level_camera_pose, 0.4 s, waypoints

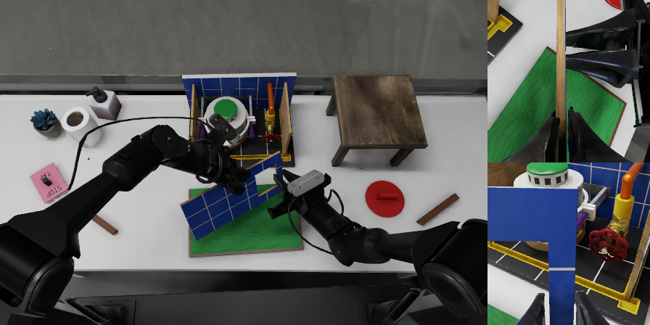R 87 733 299, -51 35 78, 85 6 53, 17. L -1 672 282, 66 75 8, 51 -36 -78, 6. Camera 849, 0 91 42, 100 0 0
R522683325449535578585506553017 L500668321566575508551464422006

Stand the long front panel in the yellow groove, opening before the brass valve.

R521683325448534578584506553030 L499668320565575508551464422000
